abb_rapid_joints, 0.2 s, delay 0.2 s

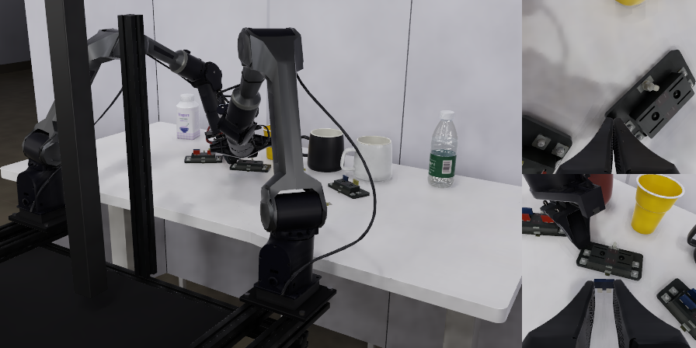R joints 51 112 -57 47 -27 -43, 357 44 66, 73 44 -53, 56 -82 10, 16. L joints -14 124 -94 -21 59 12, 427 132 19, 3 -34 -94, -30 -90 31, 0. Camera -826 -796 500, 79 53 -32, 56 -83 0
T_ROB_R: MoveAbsJ [50.7,111.7,-56.8,47.3,-26.7,-42.6], vmax, fine, tool0;
T_ROB_R: g_MoveTo 16.0;
T_ROB_L: MoveAbsJ [-14.0,124.4,-94.0,-21.4,58.8,12.3], vmax, fine, tool0;
T_ROB_L: g_MoveTo 0.0;

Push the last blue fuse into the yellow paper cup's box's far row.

T_ROB_R: MoveAbsJ [55.5,126.6,-75.7,64.2,-41.4,-43.9], vmax, fine, tool0;
T_ROB_R: g_MoveTo 0.0;
T_ROB_L: MoveAbsJ [-14.3,122.9,-94.5,-22.0,58.8,12.7], vmax, fine, tool0;
